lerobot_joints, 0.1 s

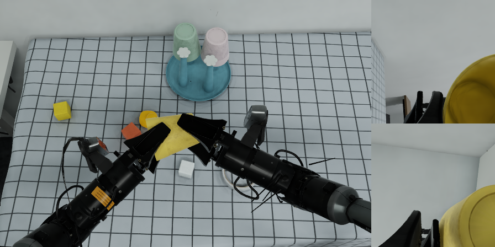R joints 38 85 -33 -28 -55 101, 277 11 272, 53 85 7, 13 0 -99, 100. L joints -31 74 -20 20 -60 -96, 269 54 271, 66 -74 11, -16 1 99, 73. Camera 34 29 845, 41 -3 -91, -7 -100 0
{"right_j1.pos": 38.2, "right_j2.pos": 85.2, "right_j3.pos": -33.2, "right_j4.pos": -27.6, "right_j5.pos": -55.4, "right_j6.pos": 101.4, "right_grip.pos": 100, "left_j1.pos": -31.5, "left_j2.pos": 74.4, "left_j3.pos": -19.8, "left_j4.pos": 19.7, "left_j5.pos": -60.5, "left_j6.pos": -96.1, "left_grip.pos": 73}

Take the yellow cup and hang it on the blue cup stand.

{"right_j1.pos": 38.5, "right_j2.pos": 85.4, "right_j3.pos": -33.7, "right_j4.pos": -26.8, "right_j5.pos": -54.4, "right_j6.pos": 100.8, "right_grip.pos": 100, "left_j1.pos": -31.5, "left_j2.pos": 74.4, "left_j3.pos": -19.8, "left_j4.pos": 19.7, "left_j5.pos": -60.5, "left_j6.pos": -96.1, "left_grip.pos": 68}
